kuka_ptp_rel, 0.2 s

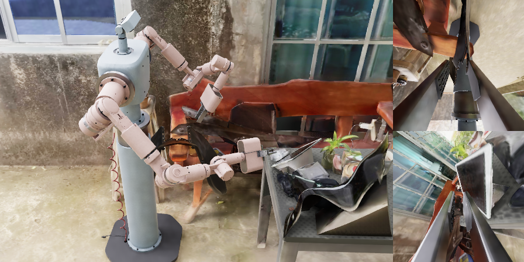R joints -44 73 29 -61 52 0 53, 701 -82 141, 79 58 -17, 20 -52 -83, 13. L joints -133 -91 136 -92 -69 122 -95, 320 173 132, -47 -18 -87, 36 -93 0, 30. Camera 504 -1619 1283, -9 82 -56, 99 11 0

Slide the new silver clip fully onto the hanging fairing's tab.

R: PTP_REL {A1 -5.42, A2 3.21, A3 3.71, A4 2.40, A5 -3.32, A6 -10.93, A7 4.39}
R: GRIP(9.6)
L: GRIP(30.4)
